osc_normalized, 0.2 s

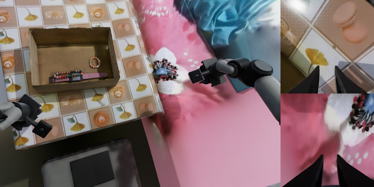R 349 -483 175, 0 1 -100, 100 7 0, 21. L 371 149 50, 5 -28 -96, -62 75 -25, 23. Camera 213 5 798, 19 -32 -93, -26 -93 27

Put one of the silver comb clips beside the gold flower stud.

[0.000, 0.000, 0.000, 0.000, 0.000, 0.000, 0.54, -0.019, -0.102, 0.004, 0.047, 0.008, -0.022, 0.50]
